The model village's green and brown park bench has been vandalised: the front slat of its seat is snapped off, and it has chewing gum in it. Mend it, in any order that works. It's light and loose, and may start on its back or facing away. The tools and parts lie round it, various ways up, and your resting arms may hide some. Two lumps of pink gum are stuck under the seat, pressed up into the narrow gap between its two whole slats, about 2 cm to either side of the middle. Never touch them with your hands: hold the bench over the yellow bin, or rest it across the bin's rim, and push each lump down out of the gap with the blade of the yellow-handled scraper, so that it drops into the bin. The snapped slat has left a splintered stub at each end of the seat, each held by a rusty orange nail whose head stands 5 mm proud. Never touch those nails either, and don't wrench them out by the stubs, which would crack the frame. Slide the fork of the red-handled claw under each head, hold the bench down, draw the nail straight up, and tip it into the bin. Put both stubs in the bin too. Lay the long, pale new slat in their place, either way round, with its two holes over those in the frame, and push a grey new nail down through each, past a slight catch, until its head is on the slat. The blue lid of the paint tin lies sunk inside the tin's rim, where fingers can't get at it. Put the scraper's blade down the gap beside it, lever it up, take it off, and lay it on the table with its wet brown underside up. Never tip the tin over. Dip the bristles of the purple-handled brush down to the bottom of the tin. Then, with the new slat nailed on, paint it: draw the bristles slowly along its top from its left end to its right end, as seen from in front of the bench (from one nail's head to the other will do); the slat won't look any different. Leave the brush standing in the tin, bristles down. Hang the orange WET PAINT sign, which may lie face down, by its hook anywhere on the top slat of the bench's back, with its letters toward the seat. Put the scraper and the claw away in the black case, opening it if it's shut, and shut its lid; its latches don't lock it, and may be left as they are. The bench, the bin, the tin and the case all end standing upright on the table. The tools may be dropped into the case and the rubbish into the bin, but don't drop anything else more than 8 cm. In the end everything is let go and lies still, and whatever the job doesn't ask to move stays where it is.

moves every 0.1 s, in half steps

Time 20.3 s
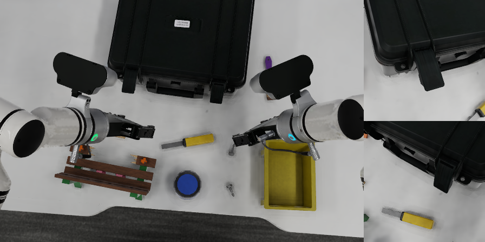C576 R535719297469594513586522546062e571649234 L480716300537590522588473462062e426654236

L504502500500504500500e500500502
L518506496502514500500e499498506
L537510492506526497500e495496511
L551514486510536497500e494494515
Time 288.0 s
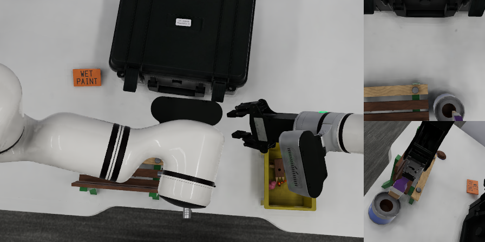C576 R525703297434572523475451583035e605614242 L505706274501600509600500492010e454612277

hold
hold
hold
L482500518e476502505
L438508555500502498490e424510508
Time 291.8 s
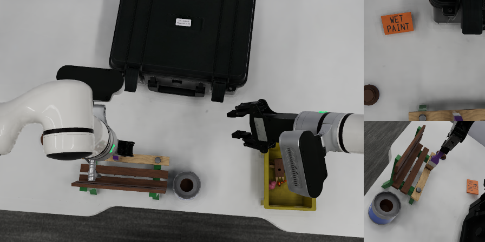C576 R525703297434572523475451583035e605614242 L470713287501600509600500492010e420614275

L482500500
L482500500
L482502502
L482502502
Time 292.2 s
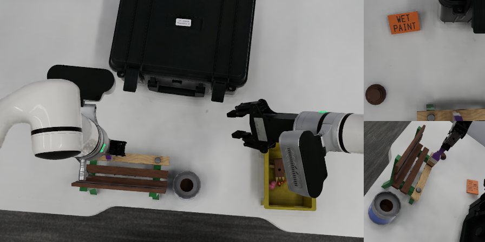C576 R525703297434572523475451583035e605614242 L466713287501600509600500492010e416613274

L482500502
L482500502
L482500500
L482500500
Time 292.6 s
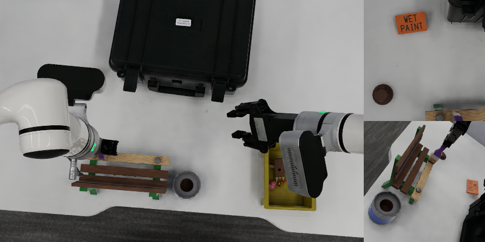C576 R525703297434572523475451583035e605614242 L463713288501600509600500492010e413612273

L482500500
L482502500
L490502499
L496488498
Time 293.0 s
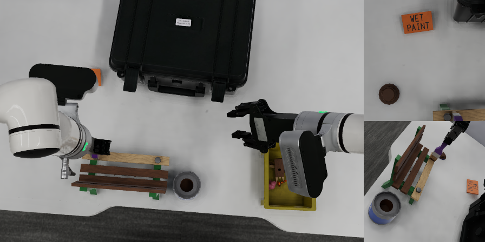C576 R525703297434572523475451583035e605614242 L460713288501600509600500492010e411611272

L498476500
L498478502
L498478502
L500474500
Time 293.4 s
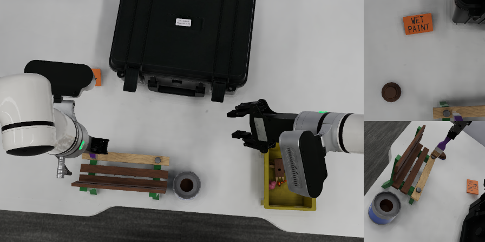C576 R525703297434572523475451583035e605614242 L460708288501600509600500492010e410609272

L500474502
L500486500
L500496500
hold
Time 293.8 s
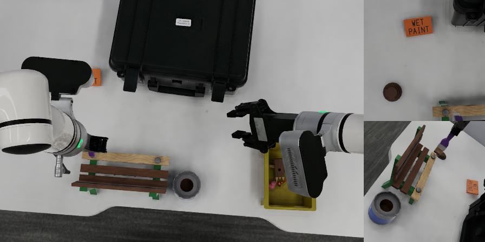C576 R525703297434572523475451583035e605614242 L460706288501600509600500492010e411607273

hold
L532494496e525504511
L596484479e580514533
L646476458e623518541
L620480454500506498490e608512528
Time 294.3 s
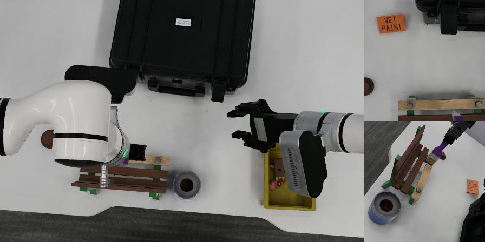C576 R525703297434572523475451583035e605614242 L479703283501600509600500493010e425609278

L552490476e549502511
L508498497
hold
hold
